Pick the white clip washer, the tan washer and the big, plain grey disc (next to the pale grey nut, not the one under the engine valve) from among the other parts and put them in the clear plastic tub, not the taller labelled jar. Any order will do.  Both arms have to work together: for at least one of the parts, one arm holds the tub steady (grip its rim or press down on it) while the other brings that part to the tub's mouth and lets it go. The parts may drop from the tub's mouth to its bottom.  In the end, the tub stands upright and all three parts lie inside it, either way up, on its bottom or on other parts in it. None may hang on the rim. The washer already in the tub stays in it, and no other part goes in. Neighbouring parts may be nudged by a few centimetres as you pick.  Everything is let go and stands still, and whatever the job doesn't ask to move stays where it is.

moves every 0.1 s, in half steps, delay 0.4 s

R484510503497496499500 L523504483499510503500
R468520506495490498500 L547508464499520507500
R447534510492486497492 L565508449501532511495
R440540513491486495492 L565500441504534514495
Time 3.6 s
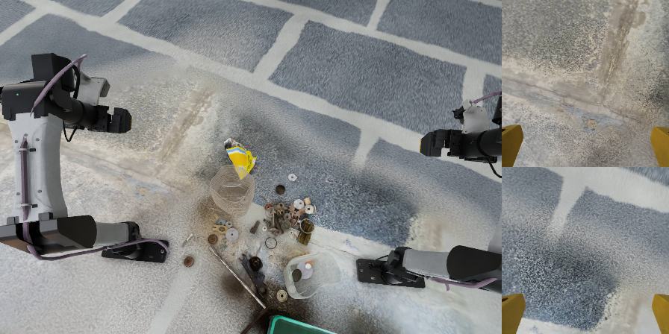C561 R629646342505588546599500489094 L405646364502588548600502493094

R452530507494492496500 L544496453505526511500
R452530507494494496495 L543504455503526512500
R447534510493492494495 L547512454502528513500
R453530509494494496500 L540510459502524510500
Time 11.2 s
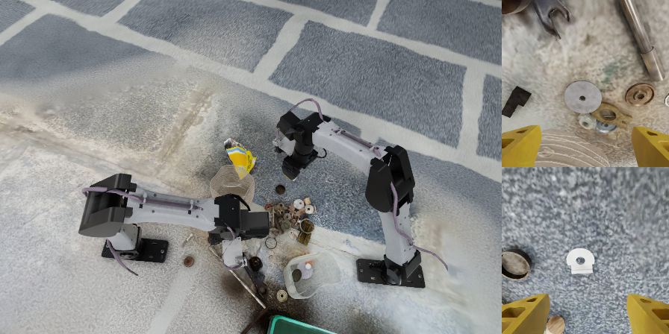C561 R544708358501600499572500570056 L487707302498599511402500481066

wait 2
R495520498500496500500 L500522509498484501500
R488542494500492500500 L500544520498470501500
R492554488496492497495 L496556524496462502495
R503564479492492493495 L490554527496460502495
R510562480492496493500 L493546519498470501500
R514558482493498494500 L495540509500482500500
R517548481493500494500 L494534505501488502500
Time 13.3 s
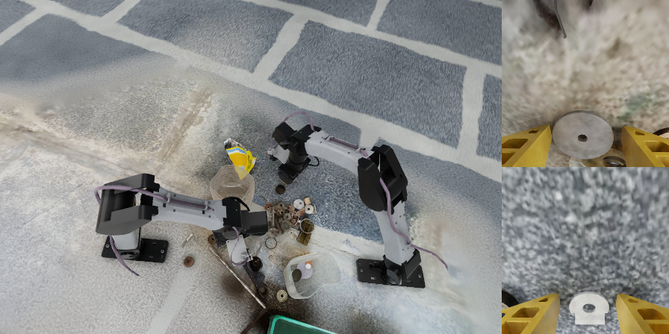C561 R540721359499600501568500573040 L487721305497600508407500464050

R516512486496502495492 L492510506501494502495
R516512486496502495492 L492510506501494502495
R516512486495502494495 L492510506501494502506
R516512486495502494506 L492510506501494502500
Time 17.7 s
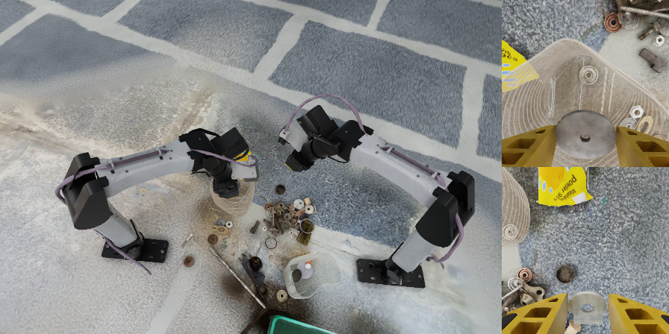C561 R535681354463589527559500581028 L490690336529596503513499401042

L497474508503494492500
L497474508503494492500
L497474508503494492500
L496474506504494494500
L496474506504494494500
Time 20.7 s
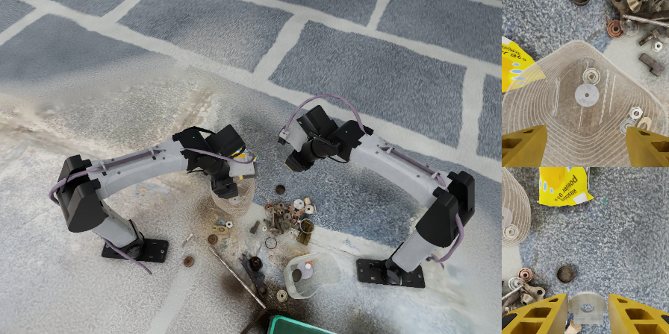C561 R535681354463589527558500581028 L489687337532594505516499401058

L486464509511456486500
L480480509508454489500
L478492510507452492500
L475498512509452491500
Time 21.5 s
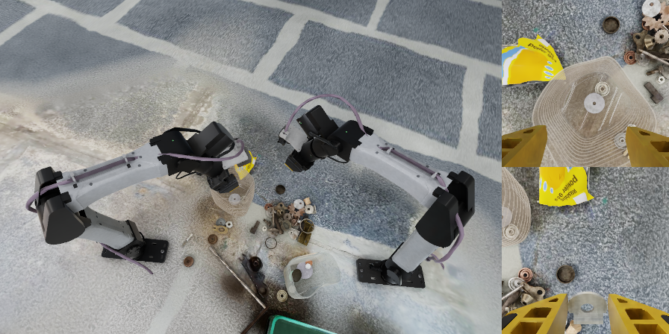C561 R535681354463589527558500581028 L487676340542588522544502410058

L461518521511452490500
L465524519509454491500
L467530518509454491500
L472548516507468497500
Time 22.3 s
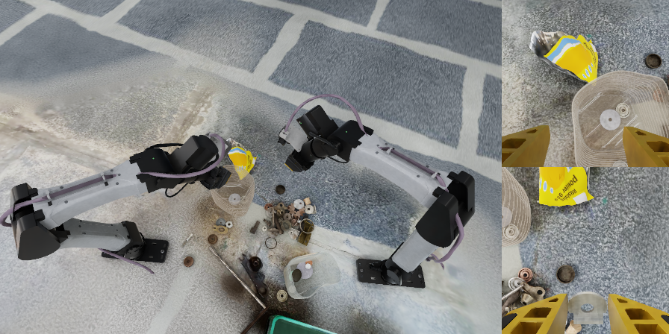C561 R535681354463589527558500581028 L478675345540578549579498439053

R446476484509496514500 L487580506499494512500
R450476484507496514500 L487568506497496512500
R447474481508498516500 L486552504499496512500
R442468481509498520500 L488538503500496509500
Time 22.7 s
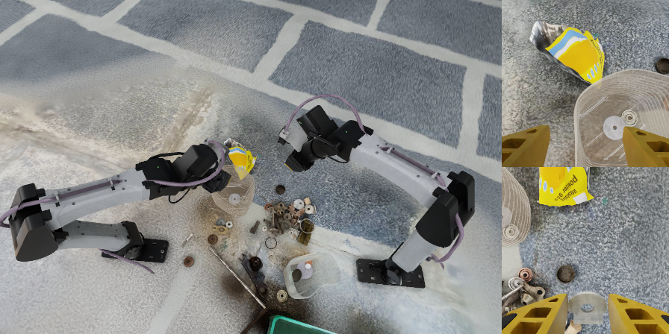C561 R535681354463589527558500581028 L478683346540575552581497442053

R428462474512498521500 L487536502500496509500
R450468479508500516500 L487536502499496512500
R452468483510502515500 L487534502499498512495
R444468484511502519500 L487532502501498511495
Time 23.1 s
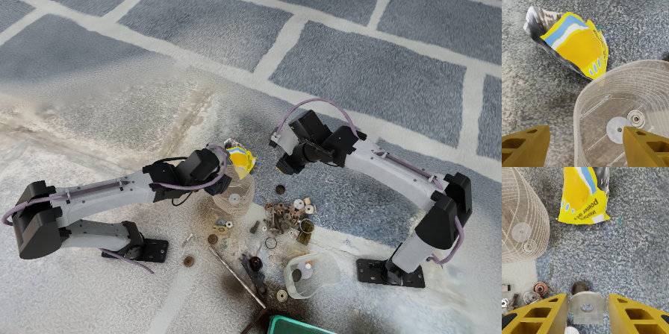C561 R525679351455584529555500584028 L478689347539576552582497443053

R432466477514500520500 L487530502500498509492
R453478480509502514500 L487530502500498509492
R456498486508502512500 L488526503500498509492
R450514488510504515500 L490526502500498509492
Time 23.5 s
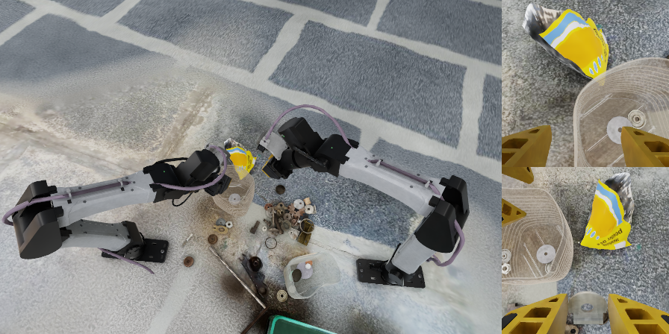C561 R514675347445578531551502586028 L478690347539576552582497443050

R443524483510502515500 L490526502500498509492
R457544483506502508500 L489524501500498509492
R471554494504504503500 L489522501500498509492
R481562502502506499500 L489522501500498509492
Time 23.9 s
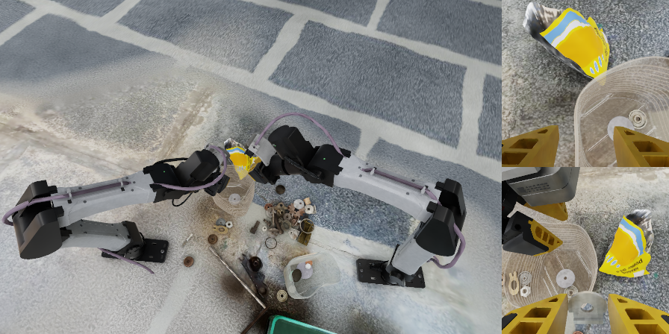C561 R503671342435569534547501588028 L478690347539576552582497443038

R486558504501506497500 L490522502500498509492
R491546504501506497500 L490522502500498509492
R494538505499506498500 L490520502500498509492
R494536507499506498500 L489520501500498509493
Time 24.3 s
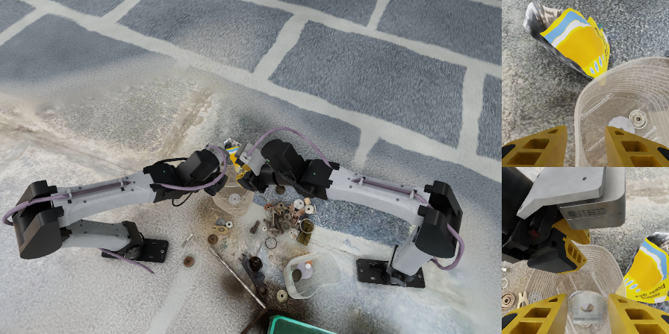C561 R495674338428560535545501590028 L478690347539576552582497443025

R493538508 L492520502500498509494
R492540506501506497500 L492518502500498509495
R494540505 L492518502500498509495
R495538504501504497500 L494518501500498509495
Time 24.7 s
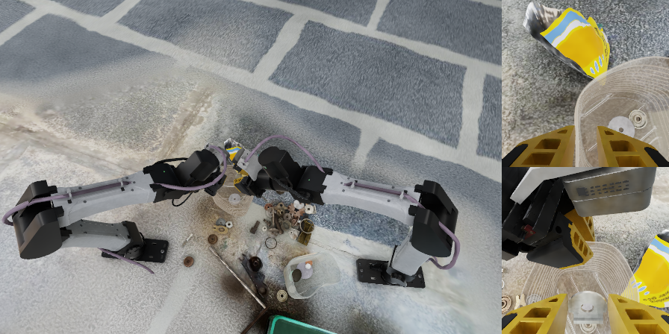C561 R493678337428559535544501590028 L478690347539576552582497443015

R497532508 L494516501501498506500
R500528509498506496500 L495516503501498506500
R500524509498506496500 L494516501501498506500
R500522509498506496500 L494518501501498506506
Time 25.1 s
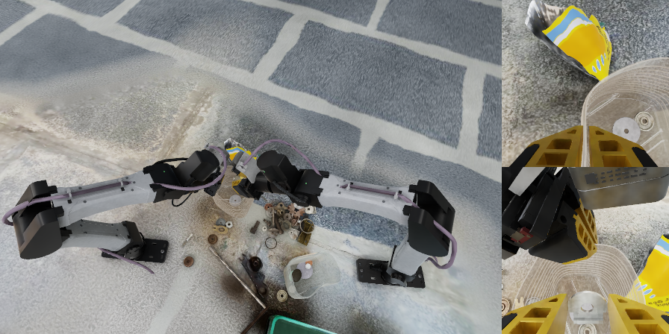C561 R491681337427558536544500590028 L477690347538576552582498443003

R500522509500504496500 L494516501501498506500
R500522509500504496500 L494516501501498506500
R500522509500504496500 L494516501501498506500
R500522509500504496500 L494516501501498506500
R500522509500504496500 L494516501501498506500
R500518509 L494516501501498506500
R501510506 L494516501501498506500
R500502504 L494516501501498506500
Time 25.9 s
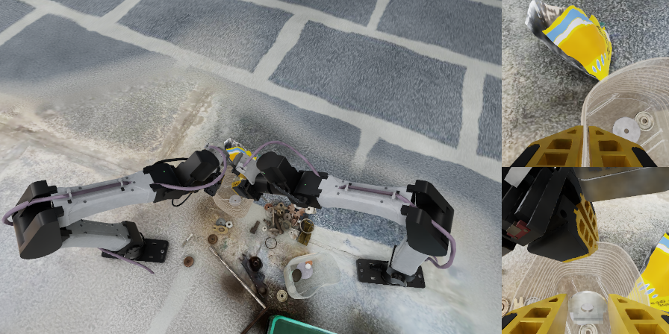C561 R491682337427558536544501590028 L477690347538576552582498443003

R500498504 L494516501501500506500
L494516501499500507500
L496516500498500505500
L496514500498500505500
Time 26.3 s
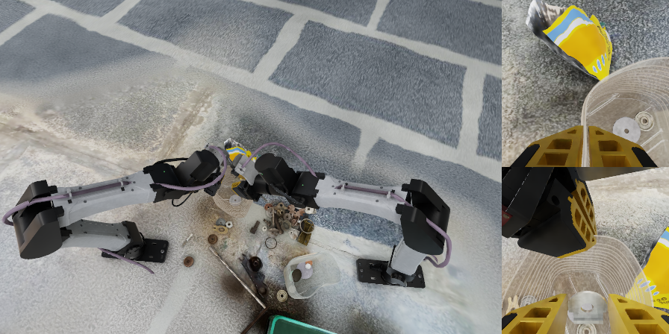C561 R491685337428559536545500589028 L477690347538576552583498444003

L496514500498500505500
L496514500498500505500
R499500503500502500520 L496516500498500505500
R499500503500502500520 L496516500498500505500
R499498503500502500511 L496514500498500505500
L496514500498500505500
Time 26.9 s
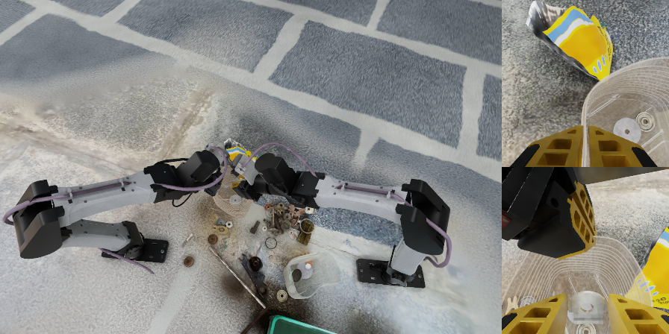C561 R491684337428559537546500589028 L477690347537576553583498444003

L496514500498500505500
L496514500498500505500
R516476486497496493500 L496514500498500505500
R531456472495492485500 L496514500498500505500
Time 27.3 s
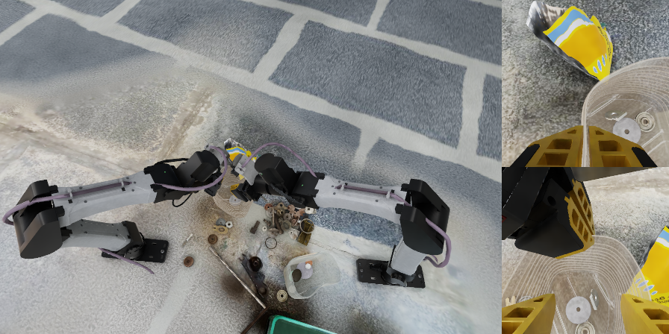C561 R491685338429559537546499589047 L477690347537576553583498444003

R542416453496488478500 L496514500498500505500
R551388438497484475500 L494514501
R536382432501480479500 L493514499498500505500
R520388431504478485500 L493514499498500505500
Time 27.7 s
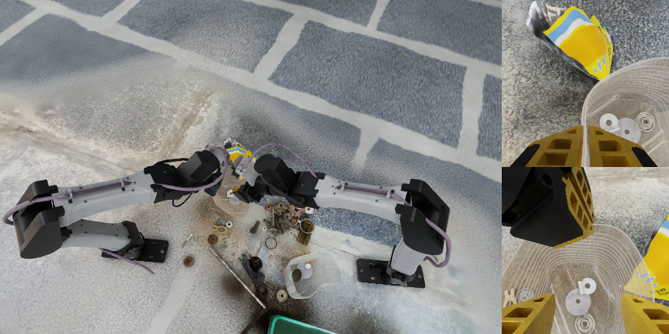C561 R494687336432565536546499589047 L477690347537576553583499444003

R508412452506484493500 L493516499496500506500
R504438447504484489500 L493516499496500506500
R505456436503484483500 L493514499
R498464445503486488500 L495514498
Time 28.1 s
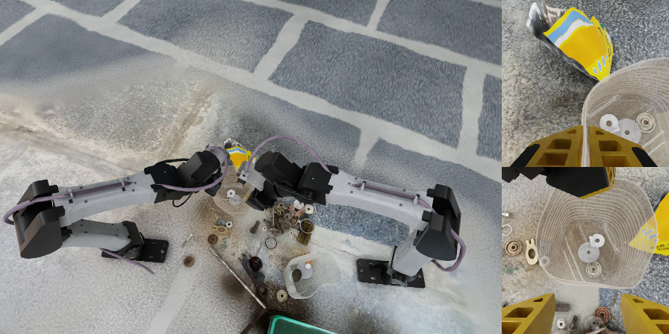C561 R503680325448582525539498592047 L477690347537576554583499444003

R489486443502488486500 L495514498
R490508443500490480500 L495514498
R489516434499490479500 L495514498
R489520430497490479500 L495514498
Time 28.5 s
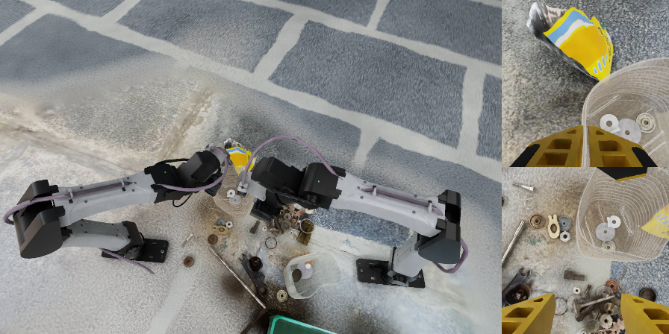C561 R506673314456588519531495595047 L477690347537576554583499444003

R491518434497492479500 L495514498
R492520433495492480500 L495514498
R495526434495492480500 L495514498
R501530433494492478500 L495514498
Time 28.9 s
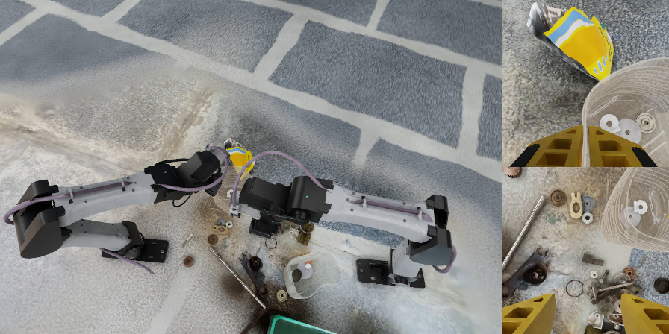C561 R506677303468594514522493597047 L477690347537576554583499444003

R502526444495494480500 L495514498
R507530444494492478500 L495514498
R513534443493492477500 L495514498
R511530448492492479500 L495514498
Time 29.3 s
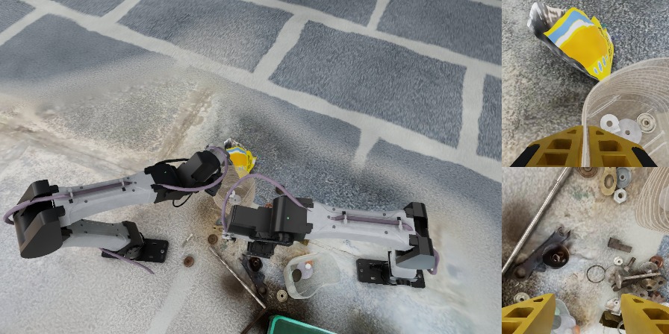C561 R506683291483598510515493599047 L477690347537576554583499444003

R515534447491492480500 L495514498
R516534446491492482500 L495514498
R519534447491492482500 L495514498
R522536452491492482500 L495514498
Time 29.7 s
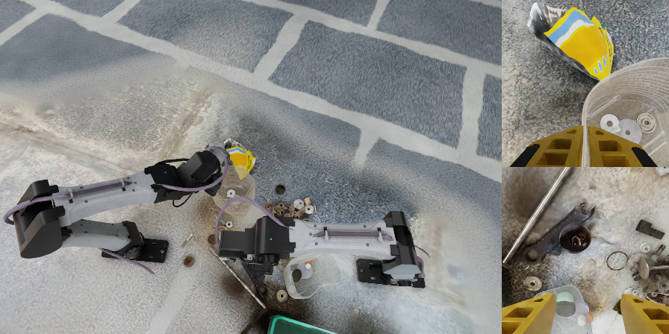C561 R509690282499600507508493599047 L477690347537576554583499444003

R521538461491494482500 L495514498
R521536470491496482500 L495514498
R523532474491498482500 L495514498
R519524480493498486500 L495514498
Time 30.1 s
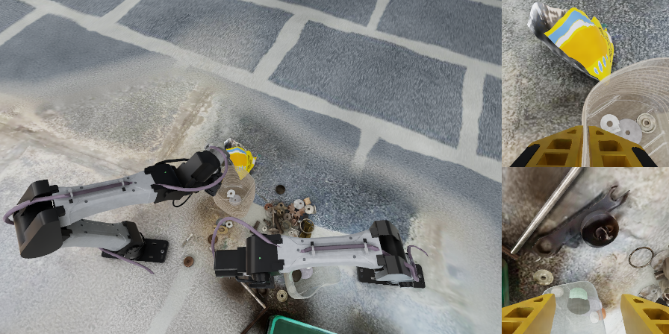C561 R511696274508600506502494600047 L477690347537576554583499444003

R516520483494498487500 L495514498
R513518485494498487500 L495514498
R514520487494496487500 L495514498
R507520488492496488500 L495514498
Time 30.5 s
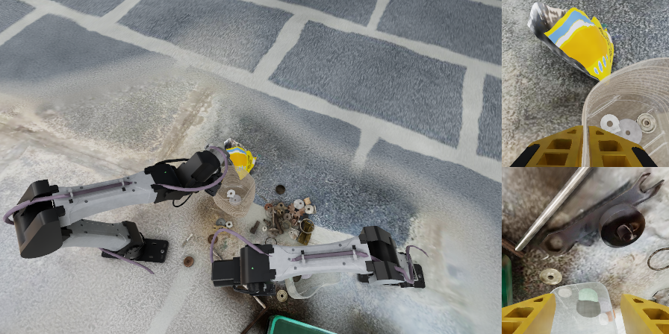C561 R513701271515599504499496600047 L477690347537576554583499444003

R505514487493494490500 L495514498
R501508488492496493500 L495514498
R497500488493496499500 L495514498
R495494489494496501500 L495514498
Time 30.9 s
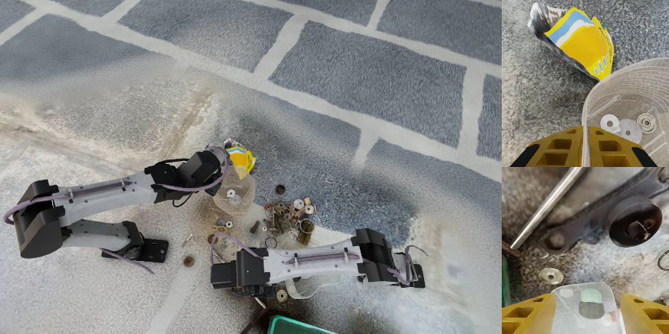C561 R515705270521598503499497600047 L477690347537576554583499444003

R495492489494496501500 L495514498
R495492489495496503500 L495514498
R496492491494496501500 L495514498
R496494491494496501500 L495514498
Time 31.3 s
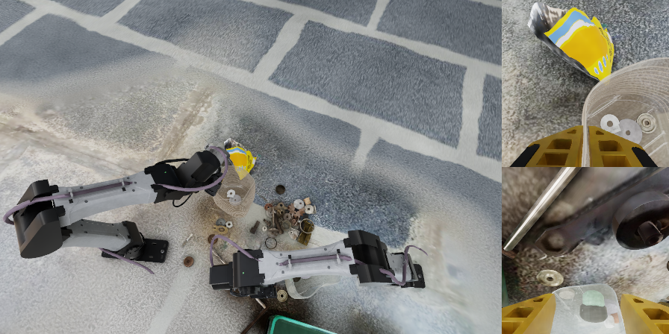C561 R516708269526597503498498600047 L477690347537576554583499444003

R496494491494496501500 L495514498
R496494491494496501500 L495514498
R496494491494496501500 L495514498
R496494491494496501500 L495514498
R497494493496496502500 L495514498
R499496494 L495514498
R500498496 L495514498
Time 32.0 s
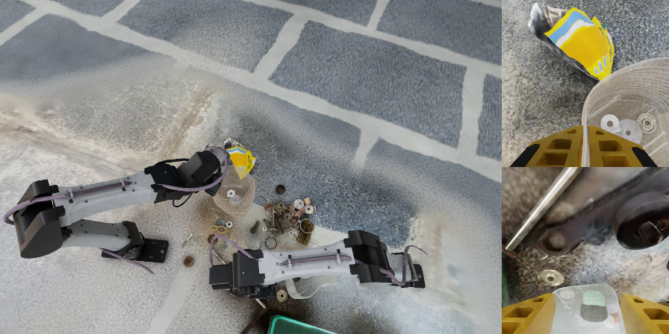C561 R515707269525597502498498600047 L477690347537576554583500444003

L495514498
L495514498
L495514498
R511508486498500496500 L495514498
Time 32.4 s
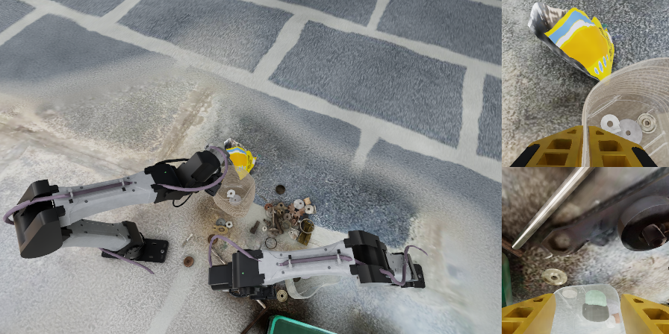C561 R515707268525597501497500600047 L477690347537576554583500444003

R523520474498498492500 L496514497
R536532463500498487500 L496514497
R547540460501500484500 L495514498
R535530475501504488500 L495514498
R532528483501506488500 L496514497
R529528486502506490500 L496514497
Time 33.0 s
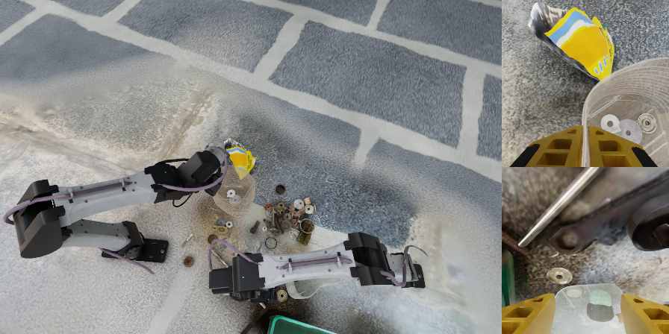C561 R516708266527596501494500600047 L477690348537576554583500444003

R528528489502504490500 L495514498
R528528489503504492500 L495514498
R529530486501504493500 L496514497
R528526484499504494500 L495514498
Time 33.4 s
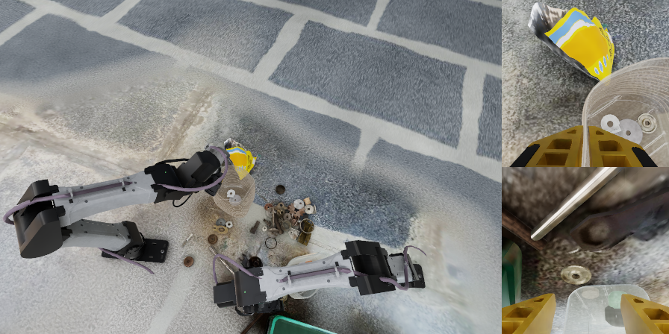C561 R521712261532595501493501600047 L477690348537576554583500444003

R524522484 L496514497
R521518483 L496514497
R521518483 L496514497
R519518484 L496514497
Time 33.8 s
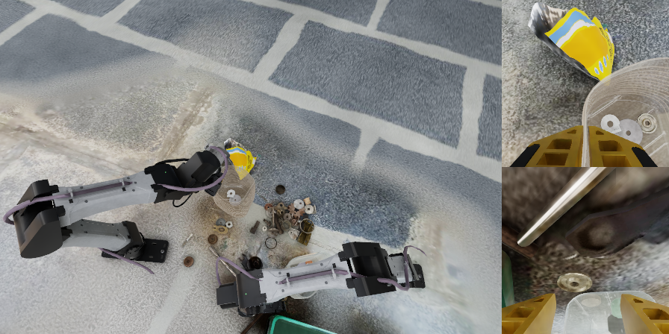C561 R523715261534594503493499600047 L477690348537576554583500444003

R517520485 L496514497
R516518483 L496514497
R516514483 L496514497
R516512483 L496514497
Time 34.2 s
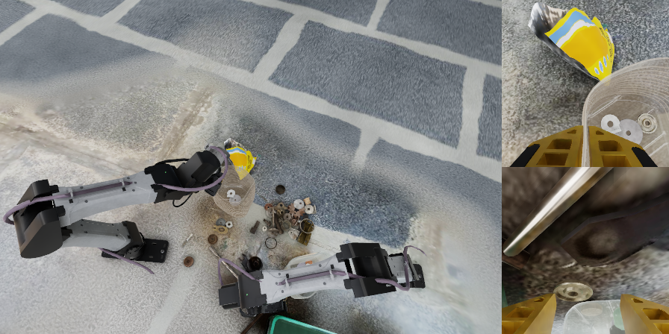C561 R524718261534594503494499600047 L477690348537576554583500444003

R516510483 L496514497
R516510483 L496514497
R516510483 L496514497
R516510483 L496514497
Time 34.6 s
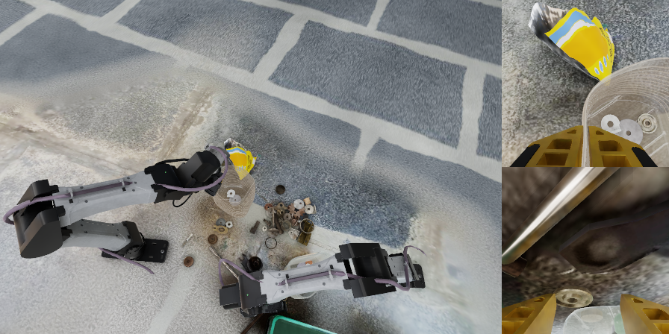C561 R524719261533594503494499600047 L477690348537576554583500444003

R516510483 L496514497
R515508484 L496514497
R515508484 L496514497
R515508484 L496514497
R515508484 L496514497
R515506484 L496514497
R515506484 L496514497
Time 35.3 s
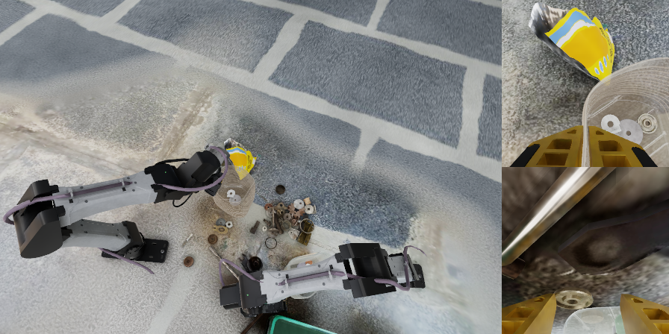C561 R524720261534594503495498600047 L477690348537576554583500444003

R515506484 L496514497
R513506485 L496514497
R513506485 L496514497
R513506485 L496514497
R513506485 L496514495
R513506481 L496514495
R513506476 L496514497
R514506473 L496514497
R515506471 L496514495
R520508473 L496514495
R525510473 L496514497
R526512475496496495500 L496514497
R528516476495494494500 L496514497
